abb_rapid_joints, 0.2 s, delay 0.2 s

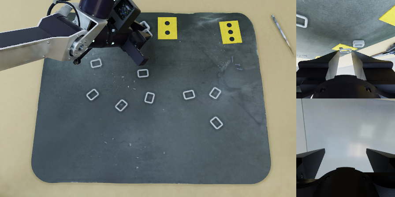R joints 22 2 0 3 32 -8, 233 -359 174, 98 -19 2, 19 97 -12, 88. L joints -36 118 73 -1 13 13, 396 5 41, 41 -59 -70, 82 57 0, 24. Camera -7 -5 706, 35 0 -94, -1 -100 -1
T_ROB_R: MoveAbsJ [21.7,1.6,0.3,2.7,32.3,-7.9], vmax, fine, tool0;
T_ROB_R: g_MoveTo 87.8;
T_ROB_L: MoveAbsJ [-35.9,118.1,73.0,-1.1,13.3,13.5], vmax, fine, tool0;
T_ROB_L: g_MoveTo 23.8;

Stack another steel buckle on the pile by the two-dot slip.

T_ROB_L: MoveAbsJ [-32.6,123.9,79.4,-2.0,15.5,15.4], vmax, fine, tool0;
T_ROB_L: g_MoveTo 20.4;
